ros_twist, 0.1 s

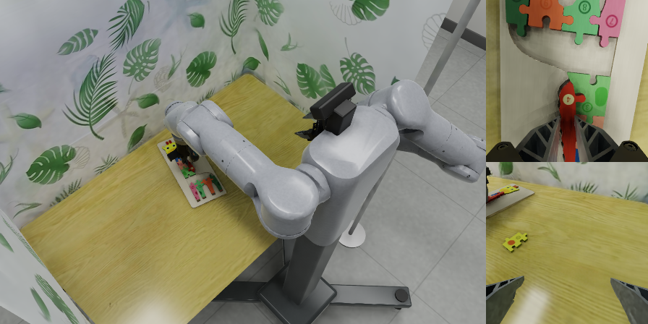R 296 -249 118, 77 28 -57, 34 -94 0, 78. L 511 114 24, 0 0 -100, 15 99 0, 13. Camera -222 538 1245, 40 -39 -83, -69 -72 0

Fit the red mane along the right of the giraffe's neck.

right_twist: {linear: {x: 0.000, y: 0.000, z: 0.000}, angular: {x: 0.00, y: 0.00, z: 0.00}}
right_gripper: {position: 0.078}
left_twist: {linear: {x: 0.018, y: 0.006, z: 0.016}, angular: {x: 0.01, y: -0.05, z: 0.01}}
left_gripper: {position: 0.000}
